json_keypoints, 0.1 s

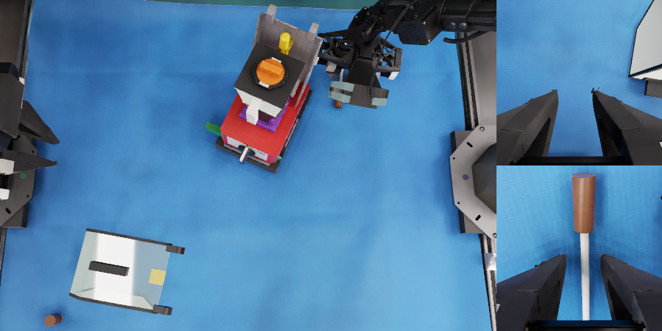R 202 -185 16, -3 7 -100, 16 98 7, 24. L -8 262 226, 0 -50 -87, -100 -2 1, 24. Camera -153 3 790, 22 -1 -97, 1 -100 1
{"right": {"points": [205.7, -193.6, 135.1, 198.5, -206.7, 14.0, 205.6, -162.9, 17.0]}, "left": {"points": [-7.7, 321.7, 329.5, -30.0, 261.2, 225.8, 14.2, 261.9, 225.4]}}

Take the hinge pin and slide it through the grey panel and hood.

{"right": {"points": [203.1, -192.0, 134.7, 196.7, -204.8, 13.6, 203.1, -161.6, 16.6]}, "left": {"points": [-7.9, 321.9, 329.6, -30.7, 261.3, 226.1, 14.6, 262.0, 225.6]}}
